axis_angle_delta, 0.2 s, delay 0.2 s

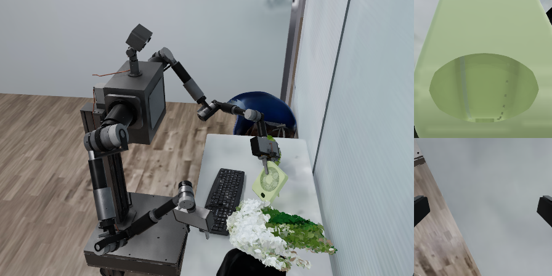R 435 -462 102, 11 15 -98, 95 -30 7, 82. L 709 -110 176, 23 -83 -50, -68 -51 53, 27. Base. Camera 642 -1478 1285, -14 81 -56, 99 16 0

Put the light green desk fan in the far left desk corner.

right position: 0.0 0.0 0.0; rotation: 0.06 -0.06 1.00 0.1
left position: 0.6 7.1 7.2; rotation: 0.05 0.05 1.00 3.3; gripper: 1.4
base: 0.0 0.0 0.0
